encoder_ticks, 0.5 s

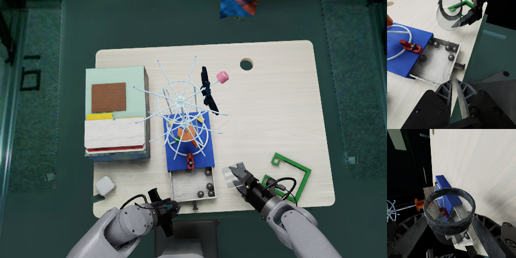R joints -113 -52 61 -74 109 18 26, 254 -168 76, 65 60 -47, -45 -19 -87, 69. L joints 113 -63 -54 -101 18 28 -28, 166 12 68, 20 -51 -84, -92 -38 1, 7. Camera 149 -38 1163, 23 -1 -97, -5 -100 0
757,1457,2738,1207,3293,2252,2339,69,3339,1330,1432,904,2256,2363,1728,7

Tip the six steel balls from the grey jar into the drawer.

812,1513,2628,1217,2809,1887,2366,29,3308,1283,1476,949,2293,2395,1740,0
